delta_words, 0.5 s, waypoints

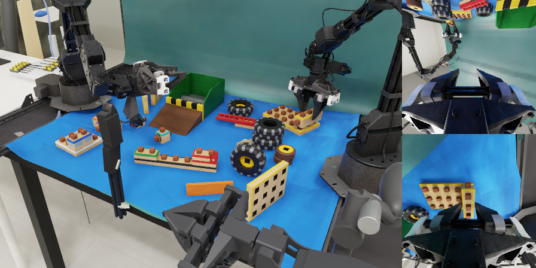R 332 489 949, 0 100 -1, 61 0 -79, 31. L -62 327 869, 86 5 51, -51 3 86, 47. Camera 546, 0 51 86, 100 0 0

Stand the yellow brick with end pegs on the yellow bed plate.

R down 4 tipaway 0 close 31 L right 0 open 1
